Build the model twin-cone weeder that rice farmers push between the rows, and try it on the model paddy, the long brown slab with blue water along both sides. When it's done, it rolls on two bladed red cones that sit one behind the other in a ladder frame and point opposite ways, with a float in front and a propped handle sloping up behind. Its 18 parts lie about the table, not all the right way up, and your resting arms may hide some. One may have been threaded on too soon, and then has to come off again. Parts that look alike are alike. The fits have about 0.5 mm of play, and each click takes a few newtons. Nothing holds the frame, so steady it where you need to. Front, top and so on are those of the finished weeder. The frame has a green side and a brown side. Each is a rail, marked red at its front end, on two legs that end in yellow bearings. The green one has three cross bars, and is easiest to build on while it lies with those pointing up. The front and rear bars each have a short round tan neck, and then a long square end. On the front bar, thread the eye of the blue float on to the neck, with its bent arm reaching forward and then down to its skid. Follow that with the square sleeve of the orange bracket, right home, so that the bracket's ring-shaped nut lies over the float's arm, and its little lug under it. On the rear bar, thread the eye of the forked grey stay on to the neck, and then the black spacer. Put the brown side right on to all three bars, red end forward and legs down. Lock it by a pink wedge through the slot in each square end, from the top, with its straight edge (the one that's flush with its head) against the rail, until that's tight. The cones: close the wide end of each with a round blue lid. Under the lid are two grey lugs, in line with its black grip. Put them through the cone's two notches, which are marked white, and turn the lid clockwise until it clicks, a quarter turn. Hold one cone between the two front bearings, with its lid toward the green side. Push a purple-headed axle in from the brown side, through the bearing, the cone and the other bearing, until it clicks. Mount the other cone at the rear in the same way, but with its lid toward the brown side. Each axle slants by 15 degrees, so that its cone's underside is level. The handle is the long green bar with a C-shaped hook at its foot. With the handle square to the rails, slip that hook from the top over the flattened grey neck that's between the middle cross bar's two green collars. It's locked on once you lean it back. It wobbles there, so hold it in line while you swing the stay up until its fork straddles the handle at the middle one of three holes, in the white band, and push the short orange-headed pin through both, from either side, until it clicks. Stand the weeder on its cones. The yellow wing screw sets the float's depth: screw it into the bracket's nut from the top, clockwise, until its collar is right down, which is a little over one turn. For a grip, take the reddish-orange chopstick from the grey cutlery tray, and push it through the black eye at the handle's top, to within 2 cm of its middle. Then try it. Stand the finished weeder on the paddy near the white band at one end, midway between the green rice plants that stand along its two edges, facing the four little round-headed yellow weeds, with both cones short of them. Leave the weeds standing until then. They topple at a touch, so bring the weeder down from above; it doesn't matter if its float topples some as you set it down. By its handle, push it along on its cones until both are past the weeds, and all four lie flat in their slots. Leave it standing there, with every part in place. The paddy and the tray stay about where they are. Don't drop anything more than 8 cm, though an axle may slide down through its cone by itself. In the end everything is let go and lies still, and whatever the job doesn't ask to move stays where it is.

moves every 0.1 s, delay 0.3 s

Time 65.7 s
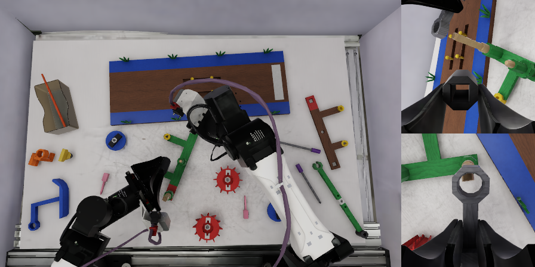C583 R507673276456586525547499588014 L481665250582523552517577438026

R500505499 L501497498503503499490
R501504499 L501499497
R501504499 L500500498
R501503499 L500502498
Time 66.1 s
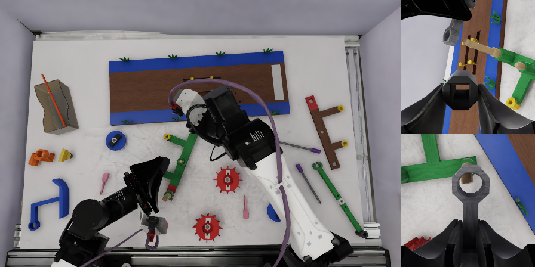C583 R507673277455586525547499588014 L482662250584519551516580443026

hold
hold
hold
hold
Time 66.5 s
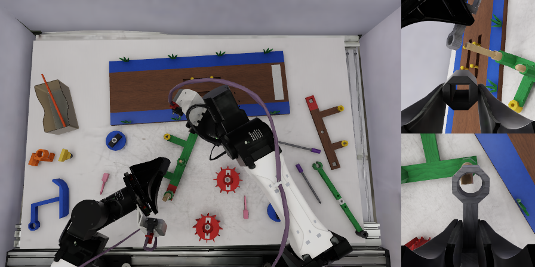C583 R507674277456586525547499588014 L482662250585518549515581443026

hold
R500503498
R499506497
R498506497
R497501499
R496494502503500502490
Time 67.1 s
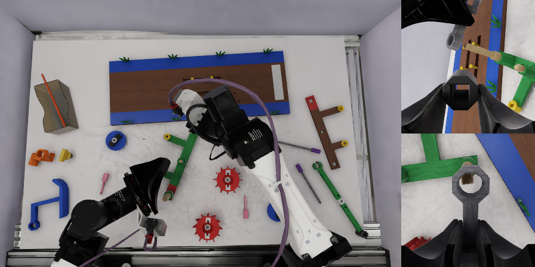C583 R507676276457587523547500588014 L482662250585518549515581443026

R497492502503500502490
R498492502503500502490
R498491501502500502490
R498491501
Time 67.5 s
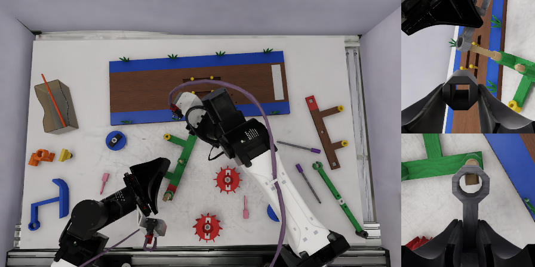C583 R507678275457588522547501588014 L482662250585518549515581443026

R499491501
R499491501
R499491501
R499491501
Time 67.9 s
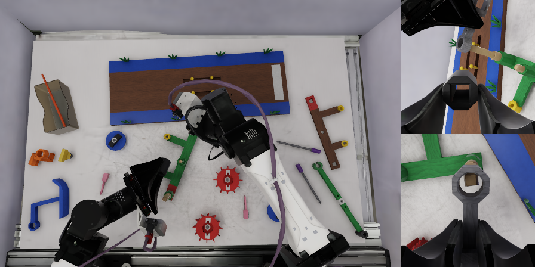C583 R507678276457587522547501588014 L482662250585518549515581443026

R499491501
R499491501
R499491501
R499492501
R499493500
R499495499
R500497500
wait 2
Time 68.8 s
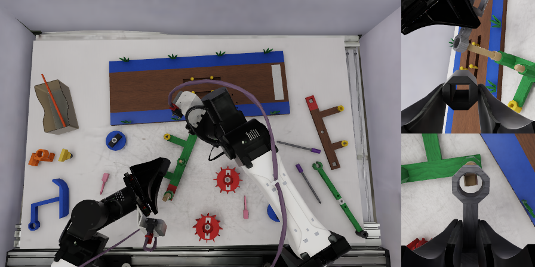C583 R507676276456587523547500588014 L482662250585518549515581443026

R501503499
R501503499
R501503499
R501503499
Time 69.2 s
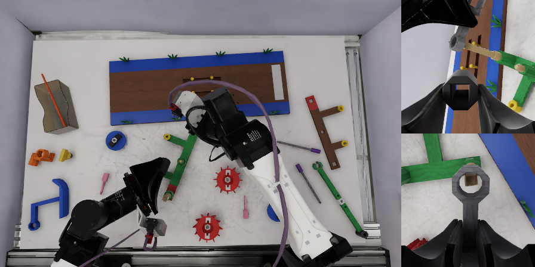C583 R506676276455586524547500588014 L482662250585518549515581443026

R501503499
R501503499
R500505501
R500508502501500500490
R499508502
R500511502
R499510502
R499508502
R500508502
R500508503
R500506502
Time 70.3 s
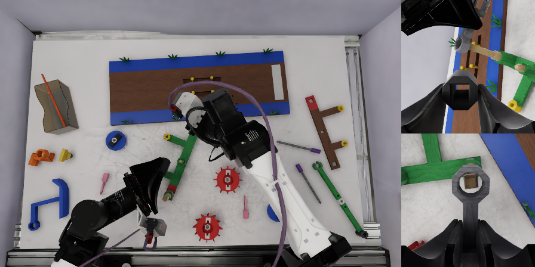C583 R506679276455586523547500588014 L482662250585518549515581443026

R500507502
R500508502
R500508502
R500509502
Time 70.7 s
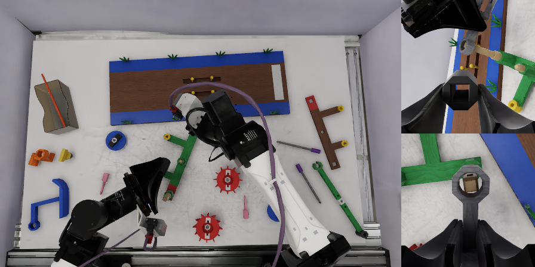C583 R506681276455586524547500588014 L482662250585518549515581443026

R500510502
R500510502
R500510502
R500509502
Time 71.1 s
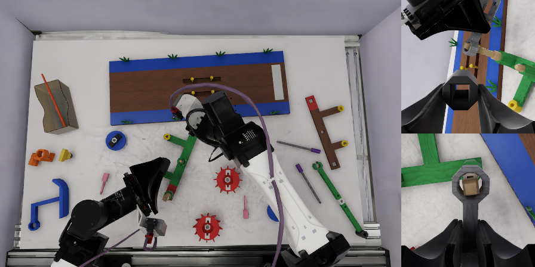C583 R506683276455586524547500588014 L482662250585518549515581443026

R500509502
R500509502
R500509502
R500509502
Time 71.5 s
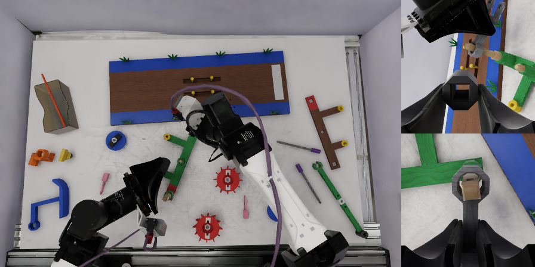C583 R506686276455586523547500588014 L482662250585518549515581443026

R500509502
R500509502
R500509502
R501510502
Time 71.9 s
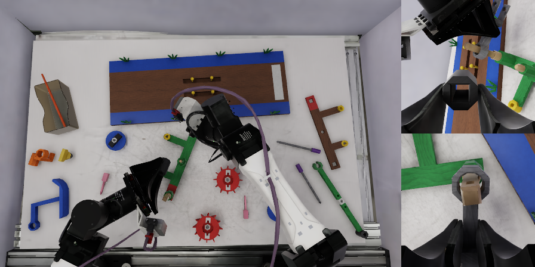C583 R506689276455586523547500588014 L482662250585518549515581443026

R501511501
R501510501
R501511501
R500510502
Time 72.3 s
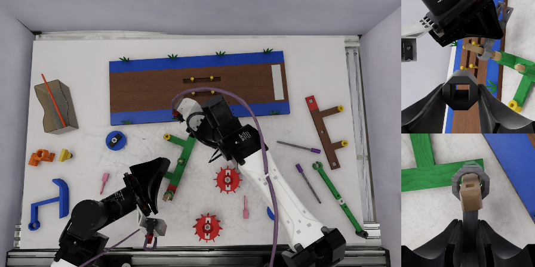C583 R506691276455586524547500588014 L482662250585518549515581443026

R500509502
R500510502
R501511502
R501512501
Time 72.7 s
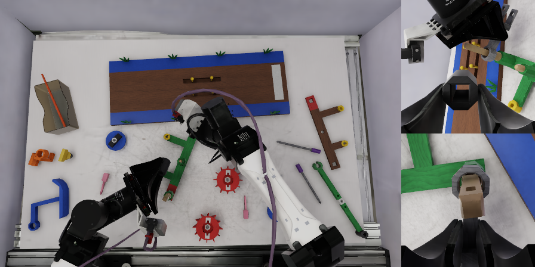C583 R506694276455586524547500588014 L482662250585518549515581443026

R501514500
R502517499499501499490
R503519498
R500500500500500500490
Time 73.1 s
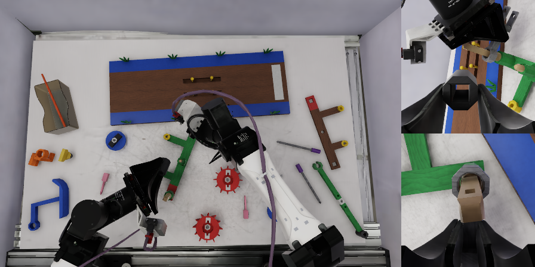C583 R506695276454586525547499588014 L482662250585518549515581443026

R500500500
R500498501
hold
R501501501
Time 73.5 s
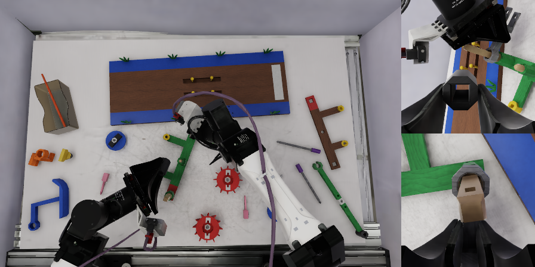C583 R506696276454585525547499588014 L482662250585518549515581443026

R502504502
R502504502
R502507501499501499490
R501510500
R501510501
R503513501
R503516500498501498490
R503516500
R503515499
R503515500
R503515500
R503515499
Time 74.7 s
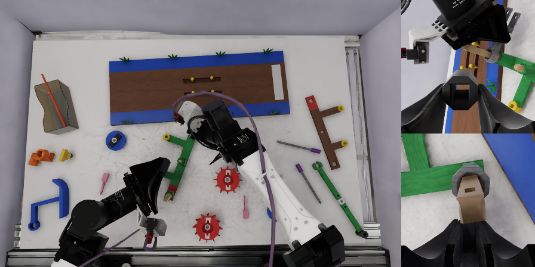C583 R506696276454585525547499588014 L482662250585518549515581443026

R503515500
R503515499
R503514500
R502513499
R502511499
R502508499
R502504500
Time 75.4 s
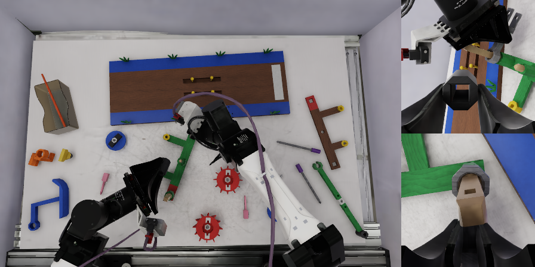C583 R506697276454585525547499588014 L482662250585518549515581443026

R502504500
R501504500
R501504499
R501504499
R501504499
R501503499
R500503499
R501503499
R501503499499500500514
R501503499499500500514
R500503499499500500513
R499496499
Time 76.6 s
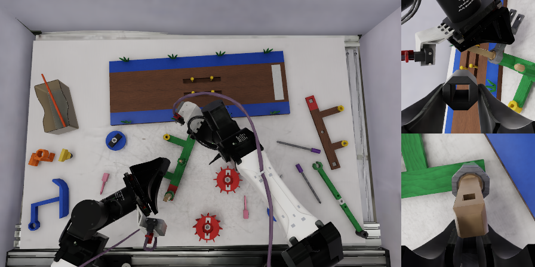C583 R506698276455586525547499588015 L482662250585518549515581443026

R498488501
R498486502503500502500
R498486502503500502500
R498486502503500502500
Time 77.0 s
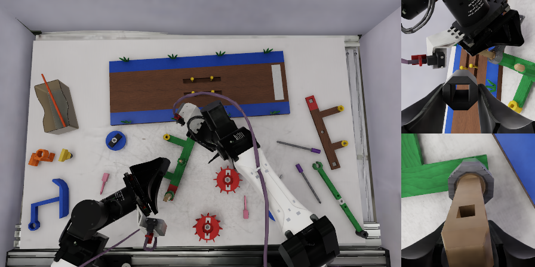C583 R507703275457588522547501588027 L482662250585518549515581443026

R498487502503500502500
R502470497500500501500 L502507515480489498490
R506453491497501499500 L504514531461478496490
R517439490496507498500 L510511543451470495490
R527431491497513498500 L515506546450466494490
R546432485496522497500 L516508538453464493490
R562436482494528495500 L514511532454462494490
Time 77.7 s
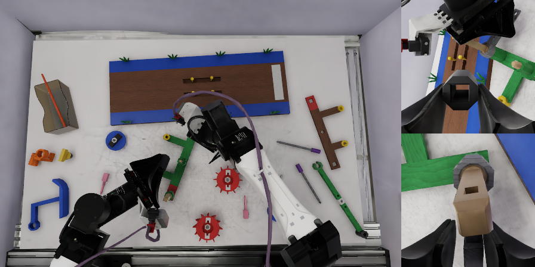C583 R507695275457588522548501588027 L482664257578529555527565429026

R570440476493531494500 L514514528457459494490
R570442472494532494500 L514513526459456495490
R568446464494532495500 L515513522464455496490
R566448459494532495500 L516511520468454496490
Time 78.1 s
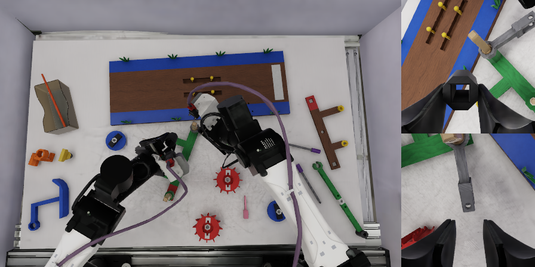C583 R521673272464588530566502575027 L488664270561548562556529422026

R561451458495530496500 L518509516477460496490
R557454459497529496500 L519506514484466496490
R548465465498523496500 L515510506490476499490
R541474471500519495500 L513512502494484500490
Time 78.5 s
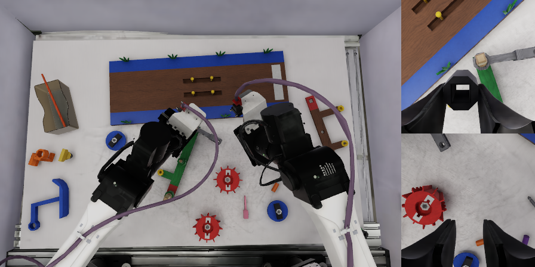C583 R540656263475590537585502552027 L495666280539565565584503446026

R522489499511504493500 L509515498497491501490
R506501524521492489500 L508515498499495501490
R490518539527481485500 L507509500
R480526549531474482500 L506508500
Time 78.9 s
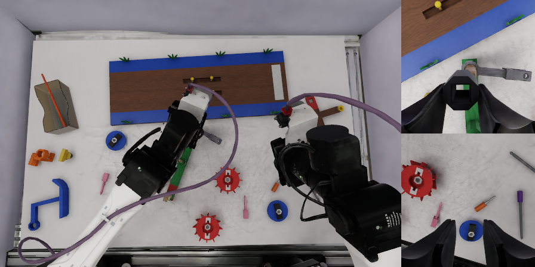C583 R552645254484589544593499536027 L498670281528571564593498463026

R472529547533471481500 L506506501
R471525544535472481500 L507505501
R473520535538473481500 L508504501
R473515529540474482500 L508504502
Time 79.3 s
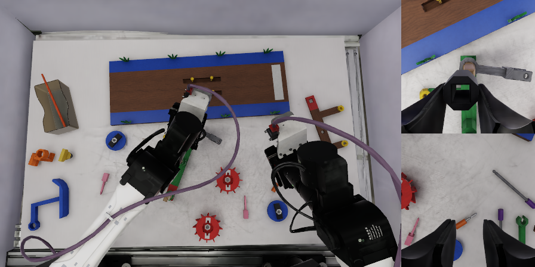C583 R549655258484581557583480551027 L498671281526572564594497465026

R472512516541475483500 L507504502
R470509508541476484500 L505504502
R465500503539477488500 L502501502
R461491501536479492500
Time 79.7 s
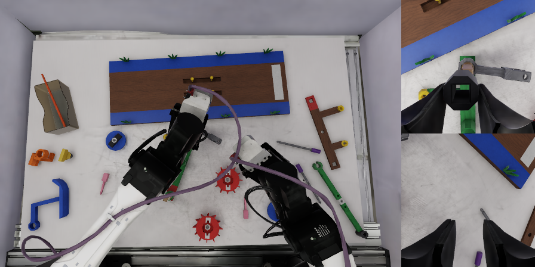C583 R542669259478566571562453563027 L499672280526572565594498465026

R451473501533480498500
R442462499532480503500
R439455492529481506500
R440455486527481508500
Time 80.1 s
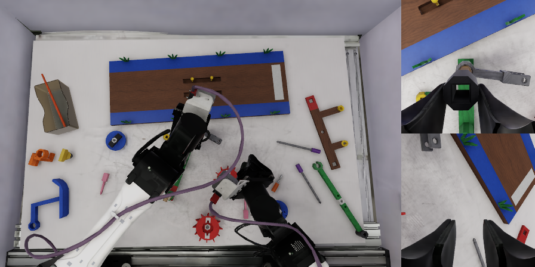C583 R531675254463548580540431560027 L500673281526571566594499465026

R453465484520485507500
R464474486516489505500
R480483493510494503500
R489490498507498502500
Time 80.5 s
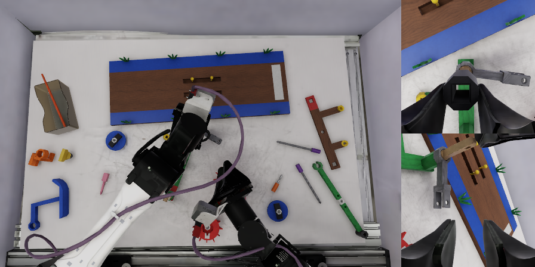C583 R513665248443527577533421552027 L500673281526571566594499465026

R496494502505500501500
R498497503504501500500
R498498503503501500500
R498499502
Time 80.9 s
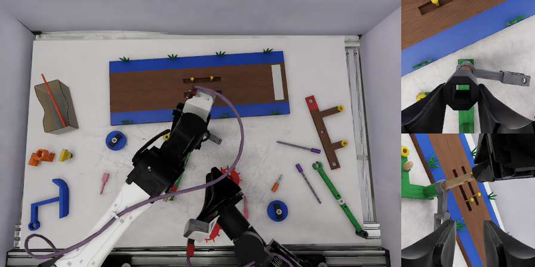C583 R508662245438520576533419549027 L500673281526571566594499465026

R498500502
R498502502
R499504502
R499506502
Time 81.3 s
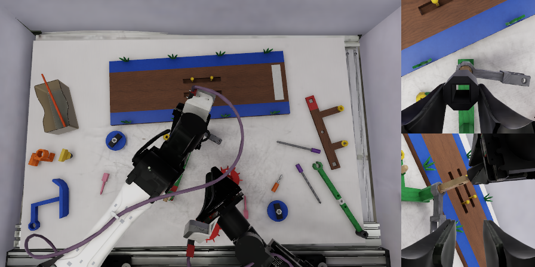C583 R508660246438517576534418546027 L500673281526571566594499465026

R499506501
R499504500
hold
hold
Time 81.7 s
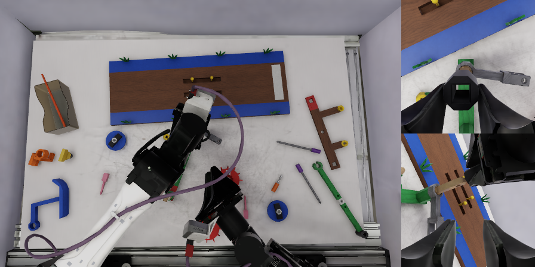C583 R508660246438517577534417545027 L500673281526571566594499465026

hold
L500503500
L501506500
L501506500
L501505500
L502503501
L502502501
L502502501
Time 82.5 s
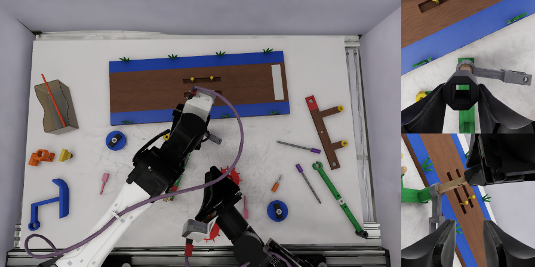C583 R508661246438517577534417545027 L499674281525572565594499465026

L502501501
L502500501
L502499501
hold
